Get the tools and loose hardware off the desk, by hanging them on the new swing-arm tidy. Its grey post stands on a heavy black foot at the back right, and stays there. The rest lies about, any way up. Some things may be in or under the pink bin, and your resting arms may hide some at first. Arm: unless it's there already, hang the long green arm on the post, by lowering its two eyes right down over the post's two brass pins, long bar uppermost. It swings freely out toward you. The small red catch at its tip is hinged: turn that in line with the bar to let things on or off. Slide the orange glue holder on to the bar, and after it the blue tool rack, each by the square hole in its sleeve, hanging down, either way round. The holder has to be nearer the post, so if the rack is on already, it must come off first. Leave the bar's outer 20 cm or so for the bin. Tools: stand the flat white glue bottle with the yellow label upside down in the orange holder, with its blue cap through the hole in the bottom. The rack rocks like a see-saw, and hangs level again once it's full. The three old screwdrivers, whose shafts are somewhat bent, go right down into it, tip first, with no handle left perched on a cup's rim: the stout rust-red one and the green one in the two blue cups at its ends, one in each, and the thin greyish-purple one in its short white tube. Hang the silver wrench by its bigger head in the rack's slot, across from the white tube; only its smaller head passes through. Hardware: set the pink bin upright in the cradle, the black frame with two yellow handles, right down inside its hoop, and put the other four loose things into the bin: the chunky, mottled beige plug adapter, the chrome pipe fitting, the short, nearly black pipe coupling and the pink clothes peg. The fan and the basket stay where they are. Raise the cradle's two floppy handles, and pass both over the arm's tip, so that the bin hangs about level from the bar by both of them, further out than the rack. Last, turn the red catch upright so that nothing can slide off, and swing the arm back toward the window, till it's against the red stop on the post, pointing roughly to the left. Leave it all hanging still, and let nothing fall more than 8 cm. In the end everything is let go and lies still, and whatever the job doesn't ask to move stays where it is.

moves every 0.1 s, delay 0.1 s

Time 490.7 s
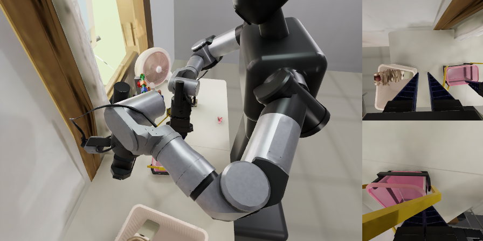C545 R500692400492596473600507497003e531619483 L457644336469595504512500599026e526586294

R501501498500500500516
R500499498500500500511
R500499498
R501499498
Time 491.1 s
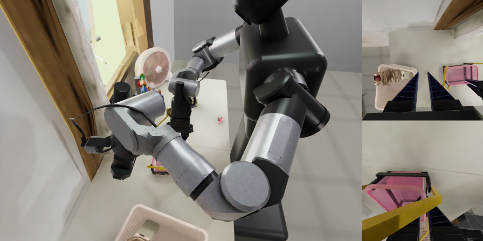C545 R500692400492596473600507497018e531619484 L457644336469595504512500599026e526586294

R501498498
R500498498
R500498497
R501498497
R500499498
R500499498
R500498498
R500498497
R501498497
R501498497
R500499498
R500498498
R500498497
R501498497
R500498498
R501485502
R503471505
R501465508499498502500
R502466509500496502500
R502470516501492504500
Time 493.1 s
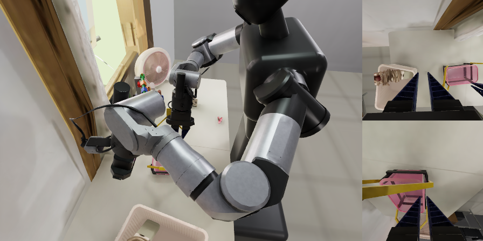C545 R501681404493596474600507499018e530615488 L457644336469595504512500599026e526586294

R501472520502489505500e501488517
R502477525504488505500e503488517
R503478524503487506500
R503482528504485506505
